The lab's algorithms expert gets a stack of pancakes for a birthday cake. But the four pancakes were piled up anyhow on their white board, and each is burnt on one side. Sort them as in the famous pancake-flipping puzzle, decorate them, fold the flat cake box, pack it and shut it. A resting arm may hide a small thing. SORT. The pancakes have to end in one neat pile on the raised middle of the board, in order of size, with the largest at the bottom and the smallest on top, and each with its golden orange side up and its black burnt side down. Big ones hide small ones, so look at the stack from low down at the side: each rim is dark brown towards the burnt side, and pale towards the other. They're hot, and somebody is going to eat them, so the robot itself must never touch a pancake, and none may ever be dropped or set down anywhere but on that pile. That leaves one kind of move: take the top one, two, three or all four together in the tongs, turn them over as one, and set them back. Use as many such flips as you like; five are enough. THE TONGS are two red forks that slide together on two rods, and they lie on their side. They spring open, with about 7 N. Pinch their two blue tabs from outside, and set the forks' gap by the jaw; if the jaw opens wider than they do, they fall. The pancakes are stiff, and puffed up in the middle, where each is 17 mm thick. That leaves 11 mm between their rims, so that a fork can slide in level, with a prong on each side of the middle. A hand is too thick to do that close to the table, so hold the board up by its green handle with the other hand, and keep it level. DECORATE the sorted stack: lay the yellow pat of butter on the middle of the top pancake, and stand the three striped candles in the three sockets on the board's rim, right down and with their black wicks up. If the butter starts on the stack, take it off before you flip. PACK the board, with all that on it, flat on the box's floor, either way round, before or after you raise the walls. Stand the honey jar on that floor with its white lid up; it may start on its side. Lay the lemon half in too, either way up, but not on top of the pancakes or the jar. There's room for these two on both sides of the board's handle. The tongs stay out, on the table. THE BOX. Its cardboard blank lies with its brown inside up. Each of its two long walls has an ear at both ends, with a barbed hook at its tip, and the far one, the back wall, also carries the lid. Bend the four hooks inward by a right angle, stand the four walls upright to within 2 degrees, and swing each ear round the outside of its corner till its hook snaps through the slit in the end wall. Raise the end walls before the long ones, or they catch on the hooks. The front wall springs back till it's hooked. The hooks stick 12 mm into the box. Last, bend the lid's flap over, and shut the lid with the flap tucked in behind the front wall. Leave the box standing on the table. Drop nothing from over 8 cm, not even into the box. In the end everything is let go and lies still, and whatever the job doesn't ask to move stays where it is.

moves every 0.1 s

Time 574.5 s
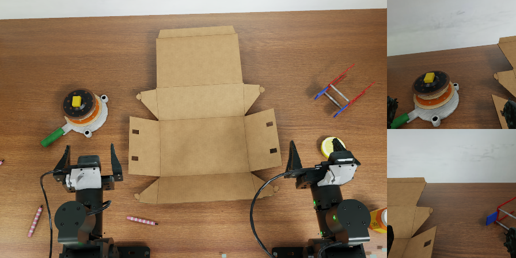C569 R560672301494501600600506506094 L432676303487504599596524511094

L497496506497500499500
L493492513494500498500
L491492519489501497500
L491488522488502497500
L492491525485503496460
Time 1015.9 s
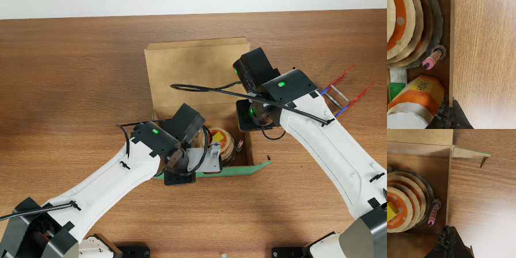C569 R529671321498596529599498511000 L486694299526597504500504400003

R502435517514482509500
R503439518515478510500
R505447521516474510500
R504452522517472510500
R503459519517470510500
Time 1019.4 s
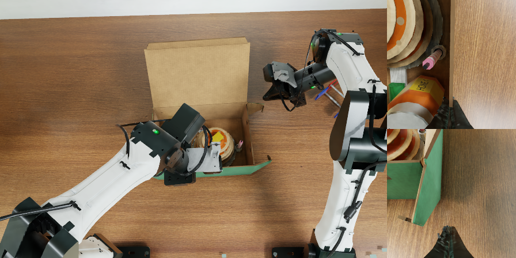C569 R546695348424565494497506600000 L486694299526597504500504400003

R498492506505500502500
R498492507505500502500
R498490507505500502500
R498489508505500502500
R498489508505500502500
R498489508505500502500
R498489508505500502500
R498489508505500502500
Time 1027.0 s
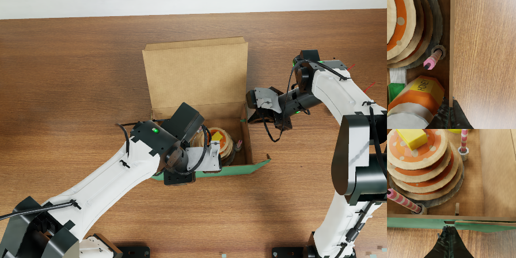C569 R535693331425566492492503600000 L486694299526597503501503400003

R536471519511502497500
R537475506509505500500
R533479489506506503500
R529483474504507504500
R528488467502508503500
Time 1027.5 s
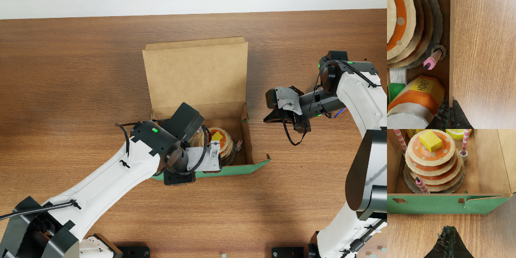C569 R544685326422563499498498600000 L486694299526597503501503400003

R527492469502508502500
R524494468502508502500
R522496466502509503500
R521497464501509503500
R517499464502509503500
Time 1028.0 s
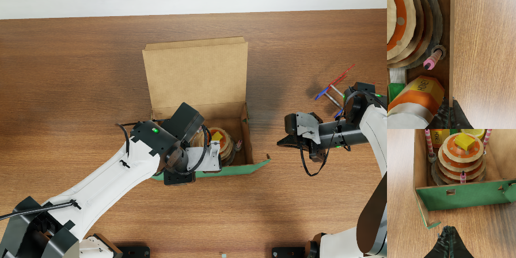C569 R550683309419558507509499600000 L486694299526597503501503400003

R514502463502509503500
R512503465502509503500
R508510474502508502500
R505515484502507501500
R504515491502506500500
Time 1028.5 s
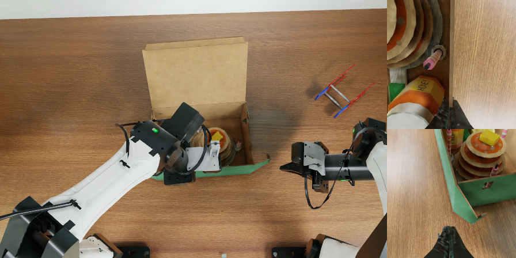C569 R551686295417554515517499599000 L486694299526597503501503400003

R504514498500505500500
R504513502499504499500
R504513503498503499500
R504513502497503499500
R503513502497502500500
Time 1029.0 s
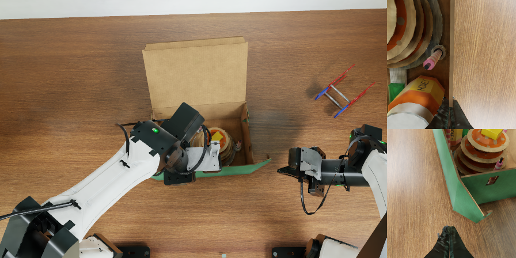C569 R550690294417553518519496598000 L486694299526597503501503400003

R503514501496502500500
R503513501496502500500
R504510501497502499500
R505507502497502499500
R506507502497502499500
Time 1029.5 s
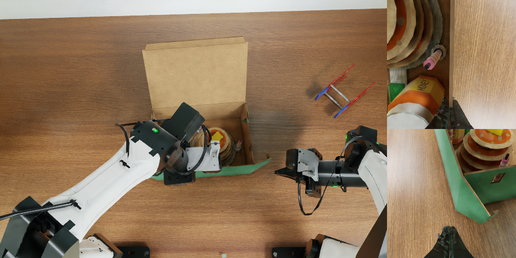C569 R549692294417553516518498598000 L486694299526597503501503400003

R506509502496502499500
R506508502496502499500
R506507502497502499500
R506506502498502498500
R506506502498502498500
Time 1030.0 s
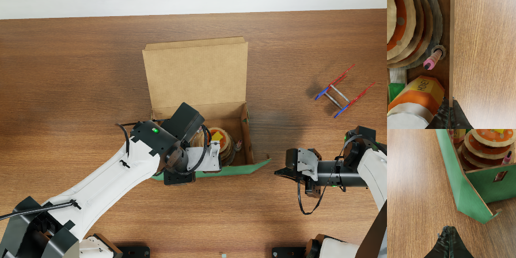C569 R549693294416552515518500598000 L486694299526597503501503400003

R507506502498502498500
R507505502498502498500
R507506502498502498500
R507506502498502498500
R507506502498502498500
R507506502498502498500
R507506502498502498500
R507505502499502498500
R506504502
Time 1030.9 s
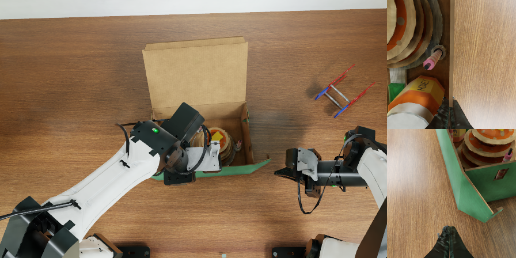C569 R549693294416552515518501598000 L486694299526597503501503400003

R505503501
R504503501
R504503501
R504503501
R504502501
R504502501
R503502501
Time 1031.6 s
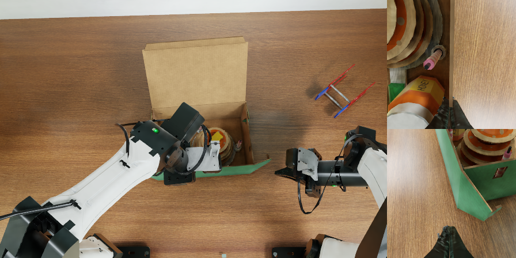C569 R549694294417553515519501598000 L486694299526597503501503400003

R503502501
R503502501
R503502500
R503501501
R503501501
R503501501
R503501501
R503501500
R502501500
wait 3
R492504508
R483507515502500500500
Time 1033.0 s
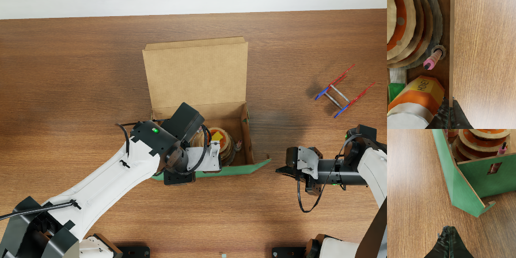C569 R549695297418555518519497598000 L486694299526597503501503400003

R478507518
R477505517494501503500
R478502517493502503500
R480498517494502503500
R483495517496502503500
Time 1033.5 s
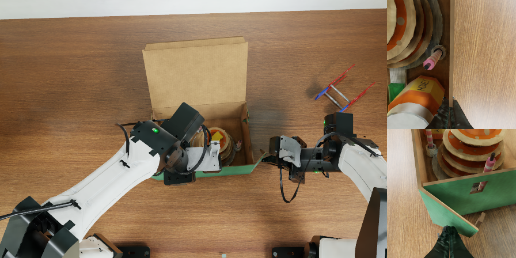C569 R542698304418555516519498598000 L486694299526597503501503400003

R489494513497502502500
R493493509
R495493507
R496493507
R496493507503498501500
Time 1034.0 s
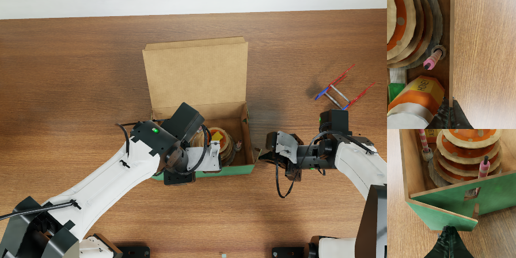C569 R541698305418555516521503598000 L486694299526597503501503400003

R496493507503498501500
R496493507503498501500
R496493506503498501500
R492493507503498501500
R488493509503498501500
R489493508503498501500
R489494505
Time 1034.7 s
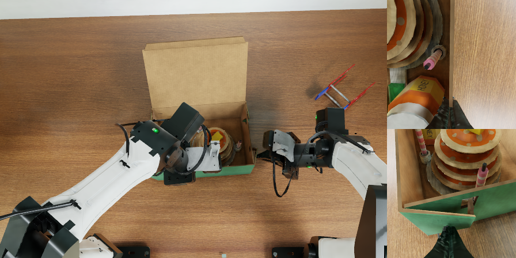C569 R539698306418555516521501598000 L486694299526597503501503400003

R489494503502498501500
R489495501501497501500
R488495499501496501500
R487496498502495502500
R486496497502494502500
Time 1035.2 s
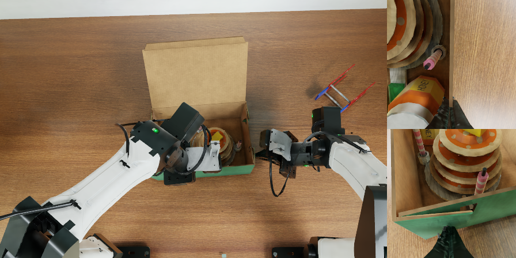C569 R537698307419556516519501598000 L486694299526597503501503400003

R486495497501495503500
R489495497500496503500
R490495497500496503500
R490495497501496503500
R490495497501496503500
R490495497501496503500
R490495497501496503500
R490495497501496503500
R490495497501496503500
R490495497501496503500
R490495497501496503500
R490495497501496503500
R490495497501496503500
R490495497501496503500
R490495497501496503500
R490495497501496503500
R490495497501496503500
R490495497501496503500
R490495497501496503500
R490495497501496503500
R490495497501496503500
R490495497501496503500
R490495497501496503500
R503489502502498502500 L500500501500500500525
R515482507503499501500 L500500501500500500525
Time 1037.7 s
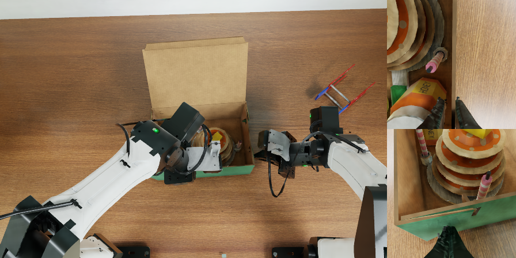C569 R537698306419557514518502598000 L486695300526596504499504400018

R525478511504500500500 L500497500500499500515
R530478515507500499500 L500494500
R512472508509497495526 L499475502501496498500
R494465502510495491526 L497457504503496497500
R481462497509494485515 L496446504504496496500
